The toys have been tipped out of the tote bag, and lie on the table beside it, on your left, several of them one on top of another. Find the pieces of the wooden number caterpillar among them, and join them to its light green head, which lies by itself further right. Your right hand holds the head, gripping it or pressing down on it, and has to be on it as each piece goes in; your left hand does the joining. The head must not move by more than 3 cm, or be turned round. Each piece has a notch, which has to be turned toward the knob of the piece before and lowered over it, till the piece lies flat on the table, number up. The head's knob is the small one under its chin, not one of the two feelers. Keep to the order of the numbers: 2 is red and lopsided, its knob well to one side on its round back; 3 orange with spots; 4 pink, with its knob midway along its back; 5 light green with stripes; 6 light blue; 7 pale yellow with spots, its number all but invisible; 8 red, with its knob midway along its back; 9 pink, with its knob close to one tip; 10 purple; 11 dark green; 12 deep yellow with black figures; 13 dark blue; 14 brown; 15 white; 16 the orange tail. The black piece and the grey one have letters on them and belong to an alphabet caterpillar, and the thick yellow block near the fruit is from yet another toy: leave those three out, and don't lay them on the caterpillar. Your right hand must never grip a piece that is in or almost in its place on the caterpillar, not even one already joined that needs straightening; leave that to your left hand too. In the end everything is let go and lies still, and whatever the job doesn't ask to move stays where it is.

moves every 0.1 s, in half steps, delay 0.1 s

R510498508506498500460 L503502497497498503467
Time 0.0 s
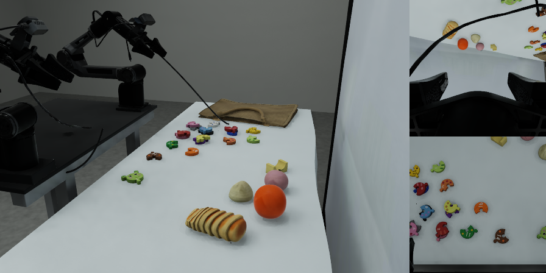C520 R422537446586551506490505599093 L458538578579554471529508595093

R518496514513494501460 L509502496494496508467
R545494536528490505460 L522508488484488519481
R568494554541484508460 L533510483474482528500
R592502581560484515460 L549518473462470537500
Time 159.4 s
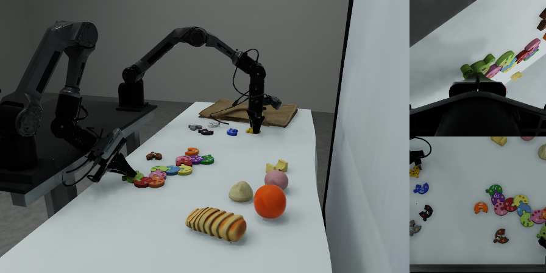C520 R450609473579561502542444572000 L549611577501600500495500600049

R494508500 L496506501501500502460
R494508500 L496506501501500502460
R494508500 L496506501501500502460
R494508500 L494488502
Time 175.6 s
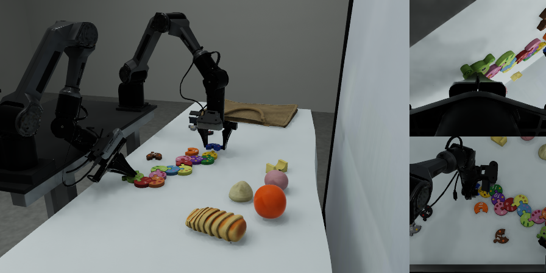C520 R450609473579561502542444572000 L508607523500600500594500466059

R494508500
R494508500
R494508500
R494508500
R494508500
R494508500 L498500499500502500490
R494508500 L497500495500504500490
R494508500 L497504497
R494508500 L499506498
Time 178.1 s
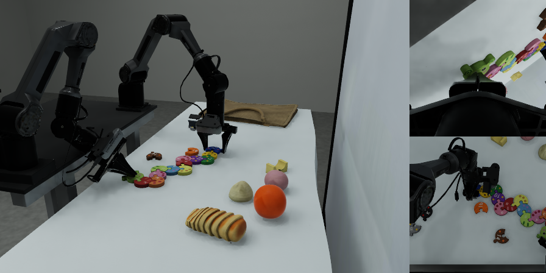C520 R450609473579561502542444572000 L508610522500600500593500464059

R494508500
R494508500
R494508500
R494508500
R494508500
R494508500 L500504500
R494508500 L500508500
R494508500 L500508500
R494508500 L498508501
R494508500 L499504502500500500514
R494508500 L499504502500500500508
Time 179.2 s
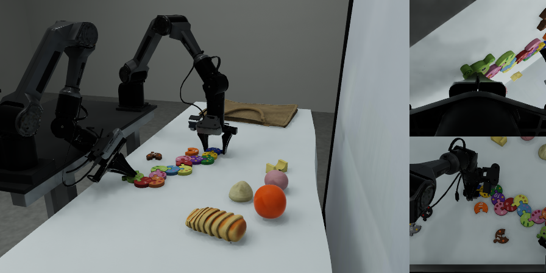C520 R450609473579561502542444572000 L508611522501600499593499464064

R494508500 L499502502500500500505
R494508500 L497504503
R494508500 L497504503
R494508500 L497502503
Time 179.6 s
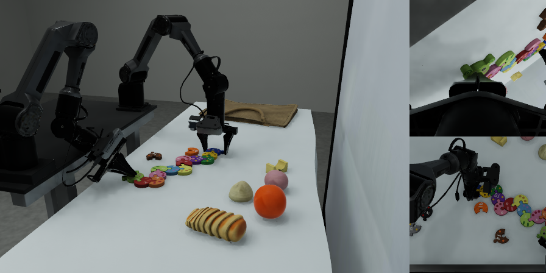C520 R450609473579561502542444572000 L508611522501600499593499464066

R494508500 L497502503
R494508500 L497486503
R494508500 L497470503
R494508500 L484458502504494501500
R494508500 L471450499506488500500
R494508500 L436464494510474499500
R494508500 L408480487515462500500
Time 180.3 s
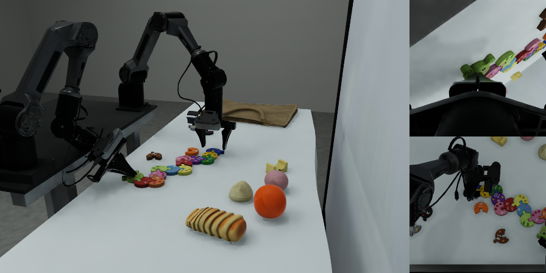C520 R450609473579561502542444572000 L505605521502600501595499469066

R494508500 L371492480518450499500
R494508500 L347494476520442499500
R494508500 L341492476523438500500
R494508500 L345490477523436502500
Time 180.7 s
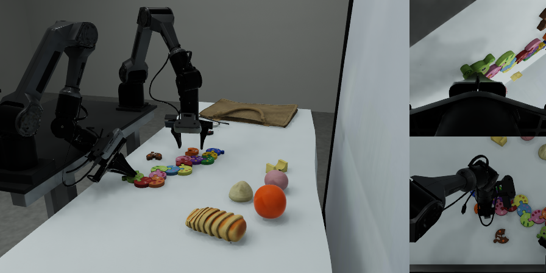C520 R450609473579561502542444572000 L478605516500599515600500500066

R494508500 L369490483521442503500
R494508500 L389492488518448504500
R494508500 L422492494514462505500
R494508500 L447494495509472504500
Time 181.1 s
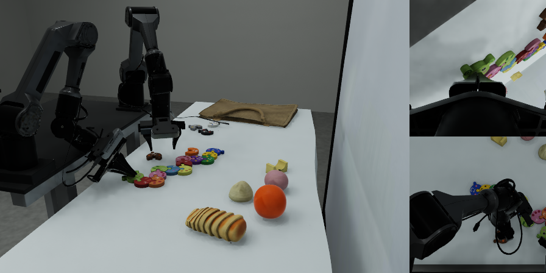C520 R450609473579561502542444572000 L463604514495597523597499523066

R494508500 L471504493507484502500
R494508500 L485512490502490501500
R494508500 L493512487501494502500
R494508500 L494510487
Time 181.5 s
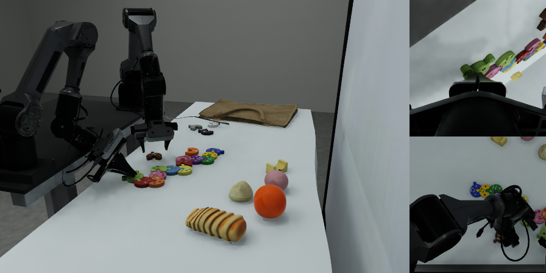C520 R450609473579561502542444572000 L459606514493596526596499528066

R494508500 L498504486
R494508500 L499502488
R494508500 L499498488
R494508500 L499498488
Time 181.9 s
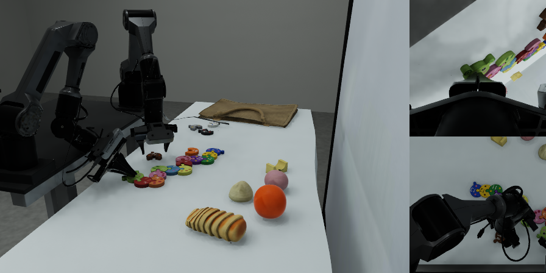C520 R450609473579561502542444572000 L459607514493596526596500528066

R494508500 L499498488
R494508500 L499498488
R494508500 L499498490
R494508500 L498498494
R494508500
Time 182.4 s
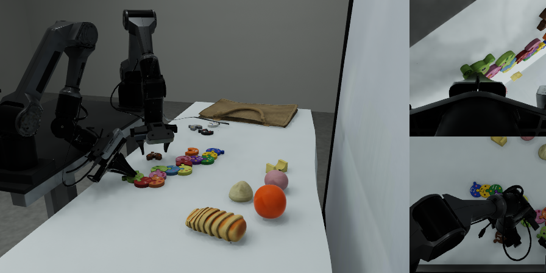C520 R450609473579561502542444572000 L459607513493597524596500529066

R494508500
R494508500
R494508500
R494508500
R494508500 L500508500
R494508500 L499516498
R494508500 L501522498
R494508500 L501526496
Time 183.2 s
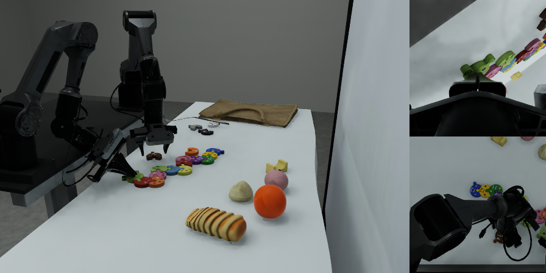C520 R450609473579561502542444572000 L459609513492597525596500529066

R494508500 L501520498
R494508500 L501514498
R494508500 L501506498499500498460
R494508500 L501504498499500498460
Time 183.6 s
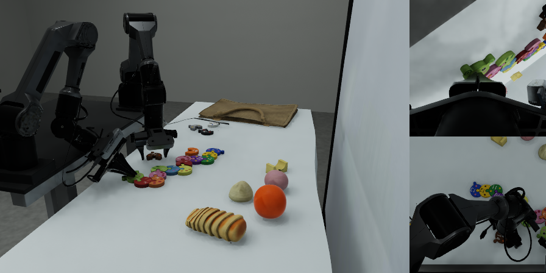C520 R450609473579561502542444572000 L459611512492597525596500529052

R494508500 L502502499499500498460
R494508500 L502502499499502498460
R494508500 L502502499499502498460
R494508500 L502502499500502500460
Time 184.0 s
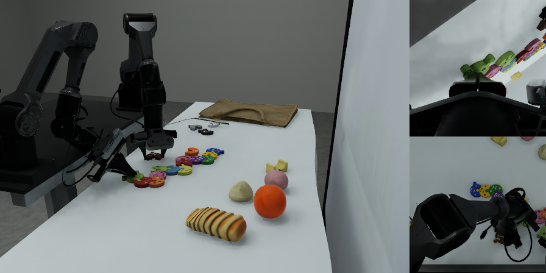C520 R450609473579561502542444572000 L458611512492597525595500530050

R494508500 L501484502
R494508500 L501466504
R494508500 L512454505500512500490
R494508500 L523446508502522499490
R494508500 L547458514502550499490
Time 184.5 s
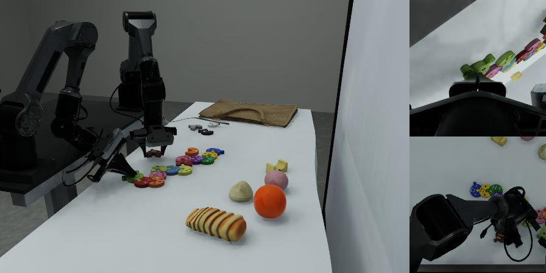C520 R450609473579561502542444572000 L459607512494597524596500526050

R494508500 L569470519502572499490
R494508500 L599482522501596498490
R494508500 L620486522501608496490
R494508500 L634488521501616496490
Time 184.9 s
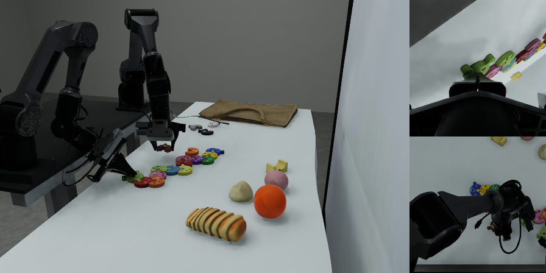C520 R450609473579561502542444572000 L472605515505596526598500480050

R494508500 L638488520501620496490
R494508500 L632488521501620496490
R494508500 L622488522501620496490
R494508500 L601490521503606497490
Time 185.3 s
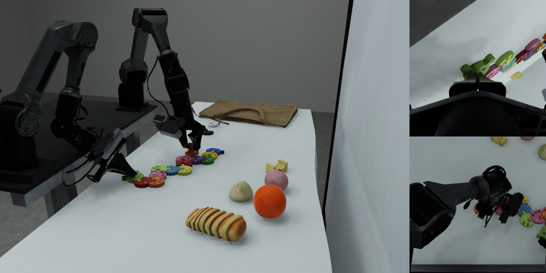C520 R450609473579561502542444572000 L493604517519597516565499424050

R494508500 L581492518503592497490
R494508500 L555494514503564497490
R494508500 L536494511501546498490
R494508500 L519494509502524499490
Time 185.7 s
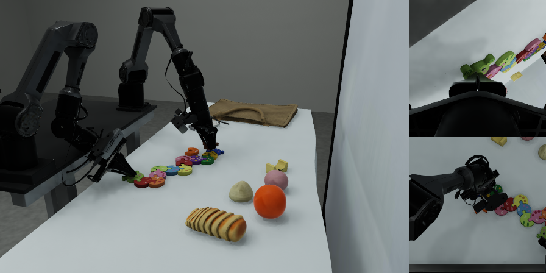C520 R450609473579561502542444572000 L504604519524597507529499404050

R494508500 L509494510502512499490
R494508500 L504494509
R494508500 L502494508
R494508500 L502494508
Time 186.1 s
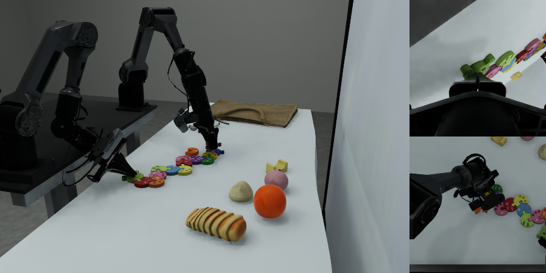C520 R450609473579561502542444572000 L505604519525597506525500403050

R494508500 L502494508
R494508500 L502494508
R494508500 L502496506
R494508500 L499498504
R494508500
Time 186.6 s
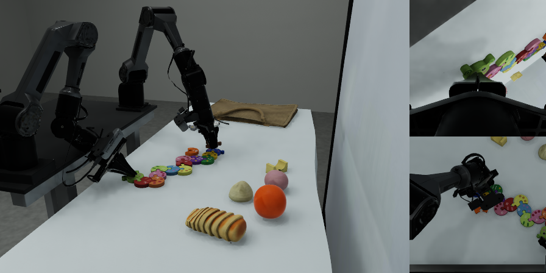C520 R450609473579561502542444572000 L505603520525597506524499403050

R494508500
R494508500
R494508500
R494508500 L504502501
R494508500 L509502502
R494508500 L522502505
R494508500 L533502508
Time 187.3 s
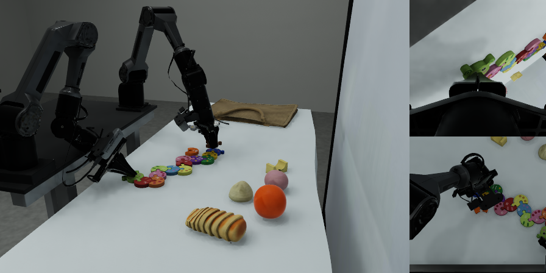C520 R450609473579561502542444572000 L506603521525597506524500403050

R494508500 L539504506
R494508500 L538506504
R494508500 L527508501
R494508500 L518506499
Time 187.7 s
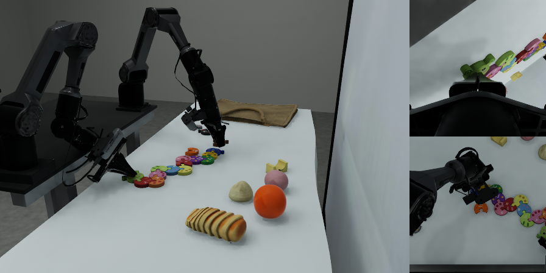C520 R450609473579561502542444572000 L512603522526596505523499403050

R494508500 L512506497
R494508500 L507506496
R494508500 L507510496
R494508500 L509516496
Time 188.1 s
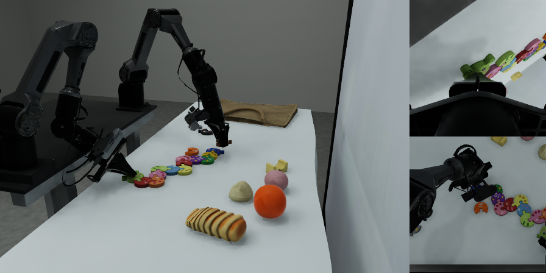C520 R450609473579561502542444572000 L514603522526596505523499403050

R494508500 L509520496
R494508500 L507522496
R494508500 L507520496
R494508500 L507518496
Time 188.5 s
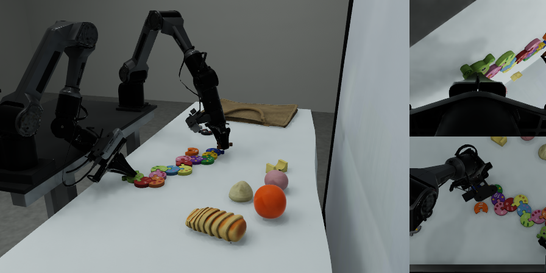C520 R450609473579561502542444572000 L514606522525597506523500403050

R494508500 L507512496
R494508500 L505508495
R494508500 L504506493
R494508500 L504506493
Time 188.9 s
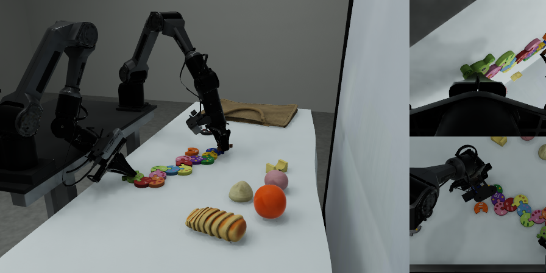C520 R450609473579561502542444572000 L515607523525597507524501403050

R494508500 L504504493
R494508500 L504506493
R494508500 L503504495
R494508500 L503502497
R494508500
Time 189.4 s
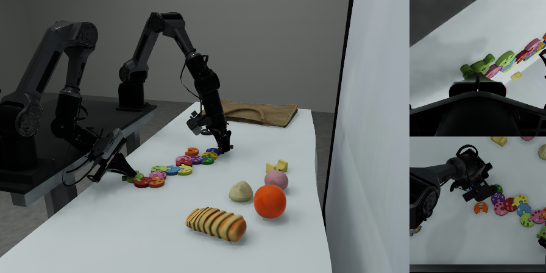C520 R450609473579561502542444572000 L515607522525597506523500403050

R494508500
R494508500
R494508500
R494508500
R494508500 L501500502
R494508500 L502500501
R494508500 L502504501
R494508500 L501508502
R494508500 L500508500
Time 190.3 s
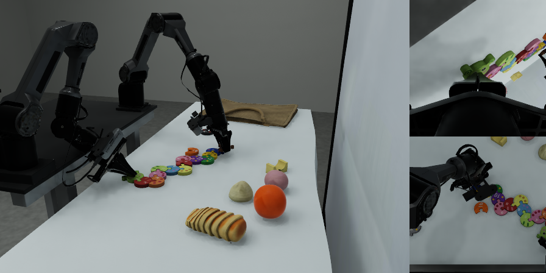C520 R450609473579561502542444572000 L516608522525597506524500403050

R494508500 L500508500
R494508500 L500508500
R494508500 L500506500
R494508500 L502506501
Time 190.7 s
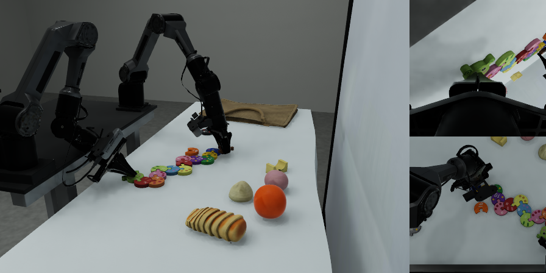C520 R450609473579561502542444572000 L516609522525597506524500403050

R494508500 L502506501
R494508500 L502508501
R494508500 L502508499
R494508500 L502504499
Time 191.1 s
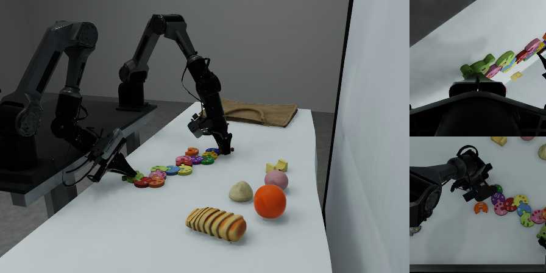C520 R450609473579561502542444572000 L516610522524597506524500403050

R494508500
R494508500
R494508500
R494508500
R494508500
R494508500
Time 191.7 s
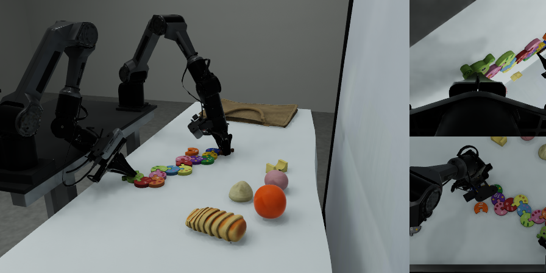C520 R450609473579561502542444572000 L516610522524597506524500403050

R494508500
R494508500
R494508500
R494508500
R494508500
R494508500
R494508500 L500502500
R494508500 L500506500
R494508500 L500506500
R494508500 L500508500
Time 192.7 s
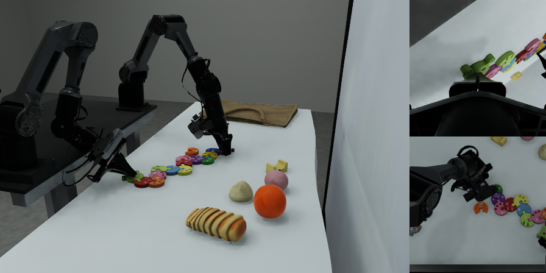C520 R450609473579561502542444572000 L516611522525597506524500403050

R493508498 L498506501500500500514
R494508500 L498504501500500500508
R494508500 L500502500500500500505
R494508500
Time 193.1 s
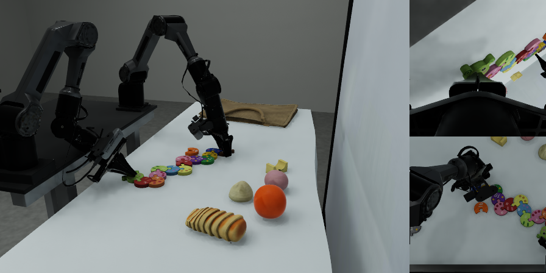C520 R450609473579561502542444572000 L516611522525597506524499403057

R493508498
R494508500
R494508500
R494508500 L499486502
R494508500 L499468502
R494508500 L497458511501490502500
R494508500 L493452522501478504500
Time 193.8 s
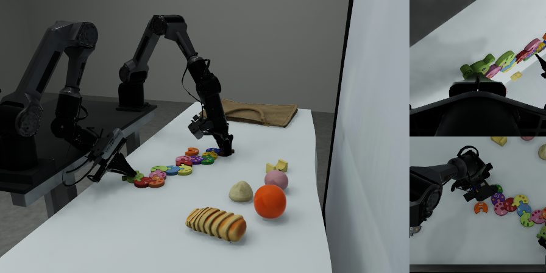C520 R450609473579561502542444572000 L516609522526597505525499403057

R494508500 L487466551498446509506
R494508500 L484482574497418511506
R494508500 L479492607493392512500
R494508500 L474498627493378514500
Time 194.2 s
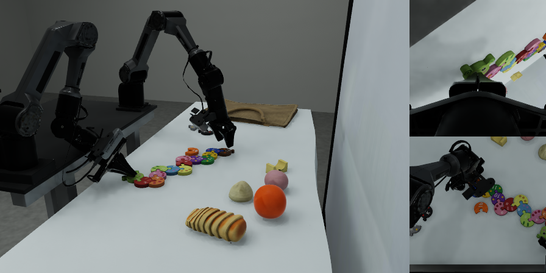C520 R450609473579561502542444572000 L516605531519598511558498418062

R494508500 L470498638489370513500
R494508500 L469496641489366511500
R493508498 L470496638485366506500
R494508500 L474496635485368504500
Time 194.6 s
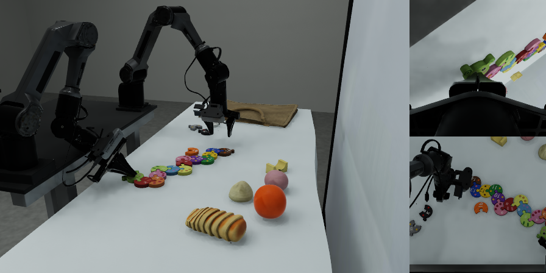C520 R450609473579561502542444572000 L512605555503599515598500480062

R494508500 L477498632483368498500
R494508500 L480498629484370496500
R494508500 L483496622485370491500
R494508500 L483494614485372491500
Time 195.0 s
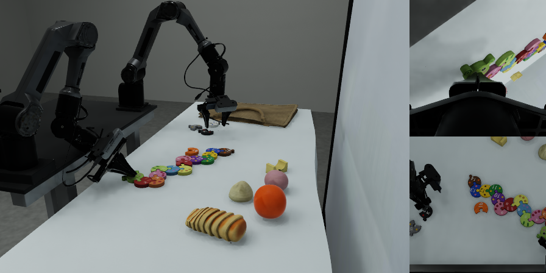C520 R450609473579561502542444572000 L509605578496600507586500552062

R494508500 L486492595489386490500
R493508498 L487492578491402490500
R494508500 L492494550494432491500
R494508500 L494494533494452493500
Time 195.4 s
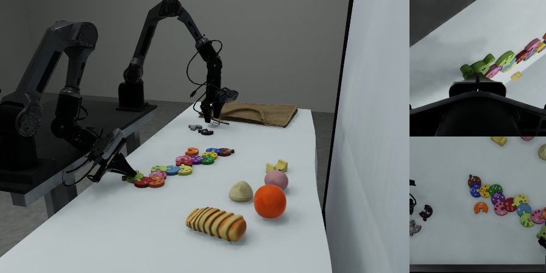C520 R450609473579561502542444572000 L507604594499600501540500591062

R494508500 L500504515497474497500
R494508500 L502512508498488499500
R493508498 L503516503
R493508498 L502516501
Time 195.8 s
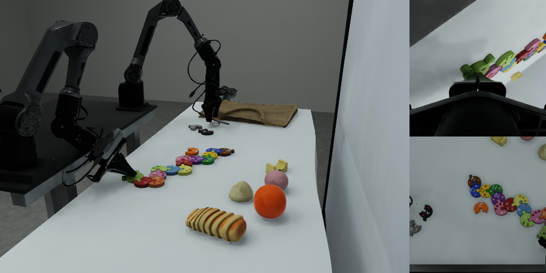C520 R450609473579561502542444572000 L507606596499600500534500594062

R494508500 L502510499
R494508500 L504504499
R494508500 L503500497
R494508500 L503500497
